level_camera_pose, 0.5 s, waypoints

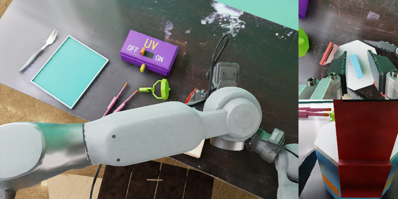R 154 823 223, -76 29 58, 61 0 80, 93. L 159 740 234, 5 93 38, 99 0 -13, 24. Camera 863, 0 96 29, 100 0 0
R539706306424529558561500580093 L540685309505593538599500487024

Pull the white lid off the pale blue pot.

R539706307431529566569500572061 L540686309504595532599500487024
